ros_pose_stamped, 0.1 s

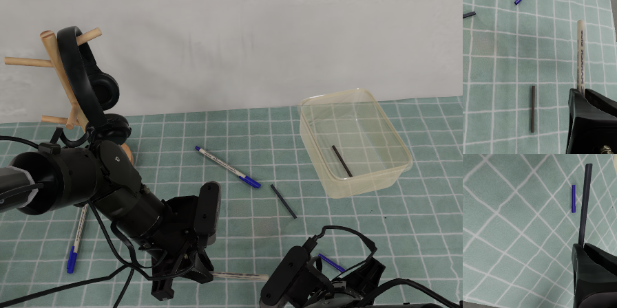R 186 -99 92, 39 -27 -88, 64 -61 47, 4. L 226 94 106, -22 -48 -85, -97 9 21, 8. Camera 35 38 641, 60 2 -80, -1 -100 -4
right_pose: {position: {x: 0.1860, y: -0.0987, z: 0.0924}, orientation: {x: 0.888, y: 0.390, z: 0.127, w: 0.209}}
right_gripper: {position: 0.0040}
left_pose: {position: {x: 0.2257, y: 0.0938, z: 0.1060}, orientation: {x: 0.668, y: -0.691, z: 0.098, w: 0.258}}
left_gripper: {position: 0.0077}

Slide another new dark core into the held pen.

right_pose: {position: {x: 0.1823, y: -0.1003, z: 0.1110}, orientation: {x: 0.854, y: 0.433, z: 0.161, w: 0.240}}
right_gripper: {position: 0.0000}
left_pose: {position: {x: 0.2277, y: 0.0901, z: 0.1045}, orientation: {x: 0.669, y: -0.689, z: 0.101, w: 0.260}}
left_gripper: {position: 0.0000}
